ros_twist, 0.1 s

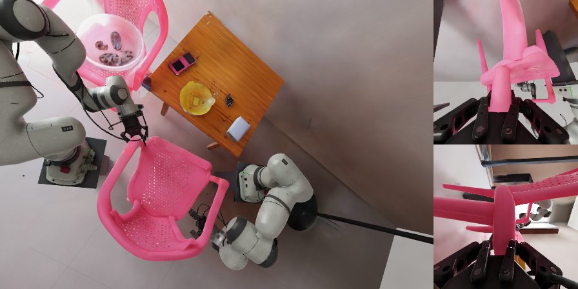R -223 -113 -90, 58 81 -1, 2 0 100, 36. L 80 192 -12, -78 -48 -40, 45 -88 17, 46. Camera -58 155 1125, 18 -31 -93, 12 -93 34

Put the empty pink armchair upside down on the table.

right_twist: {linear: {x: -0.067, y: 0.042, z: 0.260}, angular: {x: 0.07, y: 0.49, z: -0.08}}
right_gripper: {position: 0.000}
left_twist: {linear: {x: -0.015, y: 0.020, z: 0.124}, angular: {x: 0.05, y: 0.51, z: -0.07}}
left_gripper: {position: 0.005}
